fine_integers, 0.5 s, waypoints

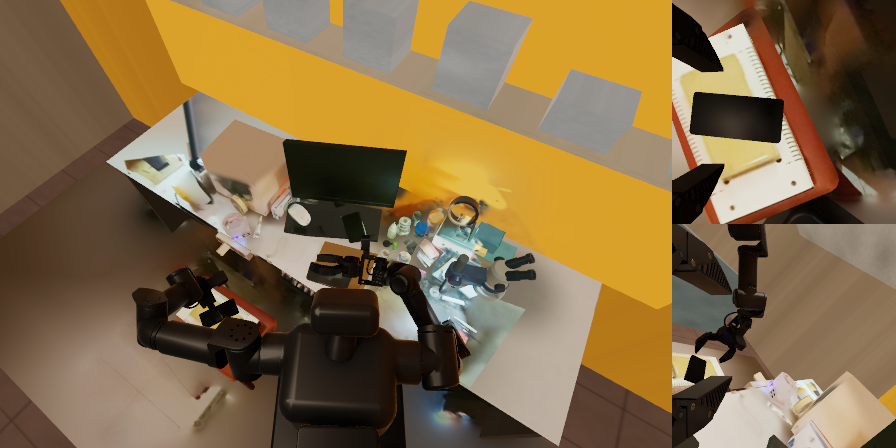R 378 120 184, 12 99 -7, 70 -14 -70, 100. L 295 548 -131, 0 1 -100, -80 -61 0, 108. Camera -182 -6 1334, 53 3 -85, 4 -100 -1
37789,12026,18362,-15975,-5488,-6928,9975,29549,54840,-13141,-28080,13925,86,10780

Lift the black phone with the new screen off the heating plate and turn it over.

37347,13682,18684,-15184,-5519,-6825,9988,28890,57314,-14685,-27273,15513,41,10772
